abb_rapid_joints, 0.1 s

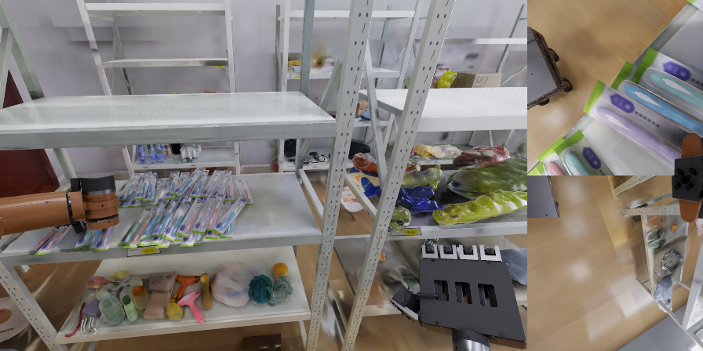R joints 103 -111 37 104 73 77 33, 533 -268 146, 42 -30 -85, -59 62 -51, 47, tips -96 -74 149, -100 -121 152, -76 -139 151, -37 -90 44, -18 -109 36. L joints -92 -12 -78 105 -6 -107 82, 642 806 20, 11 -9 -99, -26 96 -12, 47, tips -97 74 149, -104 121 140, -78 139 146, -36 90 43, -18 109 35. Torso joints 613. Base. Head 14 28. Camera 86 13 619, 86 22 -47, 24 -97 0
T_ROB_R: MoveAbsJ [102.6,-110.6,37.4,104.3,73.0,77.1,33.1], vmax, fine, tool0;
T_ROB_R: g_MoveTo 46.7;
T_ROB_R: Set_thumb [-95.6,-73.8,149.1];
T_ROB_R: Set_index [-100.3,-121.1,152.5];
T_ROB_R: Set_middle [-76.3,-138.9,150.8];
T_ROB_R: Set_ring [-36.9,-90.3,43.7];
T_ROB_R: Set_little [-18.3,-108.8,36.2];
T_ROB_L: MoveAbsJ [-92.3,-11.7,-78.2,104.6,-6.0,-106.6,81.6], vmax, fine, tool0;
T_ROB_L: g_MoveTo 46.9;
T_ROB_L: Set_thumb [-97.4,74.1,149.0];
T_ROB_L: Set_index [-103.5,121.0,139.6];
T_ROB_L: Set_middle [-77.6,139.5,146.1];
T_ROB_L: Set_ring [-36.4,90.2,43.1];
T_ROB_L: Set_little [-18.1,108.9,35.3];
Set_torso [613.3];
Set_base [0.0,0.0,0.0];
Set_head [13.8,27.9];

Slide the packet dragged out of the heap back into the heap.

T_ROB_R: g_MoveTo 45.8;
T_ROB_R: Set_thumb [-95.8,-73.4,149.5];
T_ROB_R: Set_index [-99.8,-120.4,152.4];
T_ROB_R: Set_middle [-75.7,-138.1,150.7];
T_ROB_R: Set_ring [-37.1,-90.4,43.3];
T_ROB_R: Set_little [-18.5,-108.9,35.8];
T_ROB_L: MoveAbsJ [-92.2,-11.4,-77.8,106.8,-5.4,-105.3,81.6], vmax, fine, tool0;
T_ROB_L: g_MoveTo 46.0;
T_ROB_L: Set_thumb [-97.4,73.8,149.3];
T_ROB_L: Set_index [-103.1,120.5,139.8];
T_ROB_L: Set_ring [-36.5,90.2,43.0];
T_ROB_L: Set_little [-18.6,109.3,34.5];
Set_head [13.8,27.8];
